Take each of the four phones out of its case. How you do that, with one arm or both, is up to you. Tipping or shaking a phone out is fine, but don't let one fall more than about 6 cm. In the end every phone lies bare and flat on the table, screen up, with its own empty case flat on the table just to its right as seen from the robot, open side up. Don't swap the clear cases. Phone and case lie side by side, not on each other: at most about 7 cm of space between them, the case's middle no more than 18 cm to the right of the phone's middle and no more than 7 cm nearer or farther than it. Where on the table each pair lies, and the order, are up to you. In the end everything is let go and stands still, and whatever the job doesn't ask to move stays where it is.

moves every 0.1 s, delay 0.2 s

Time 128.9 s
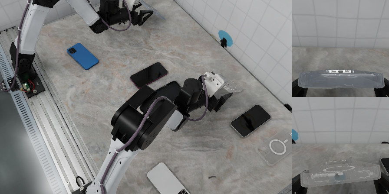C558 R570690378582519554554502416076 L503689482582517554555499417075

R487550494486497518500 L485553497489498521500
R488546494487497518500 L486557497488499522500
R491536496490498515500 L486561496487499523500
R495522500495498510500 L485562496488499522500
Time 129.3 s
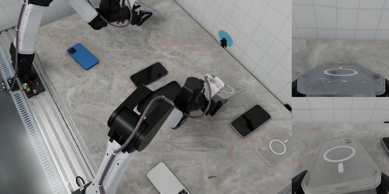C558 R567702375577540549554500416077 L502690482581526553555499416075

R497515502498498508500 L483565494488499522500
R498513502499498507500 L482567493488499522500
R498513502499498507500 L483567493488499522500
R498513502499498507500 L486557495490499519500
